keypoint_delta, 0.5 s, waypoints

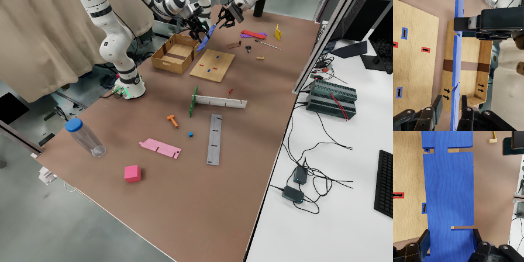R 44 617 1205, 57 80 -20, 76 -60 -23, 64. L 143 565 1302, -69 70 18, -68 -71 18, 32. Camera 858, -2 81 59, 100 2 0

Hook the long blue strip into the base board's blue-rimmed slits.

R512508523562458493493497516 L499501501498497501504503500
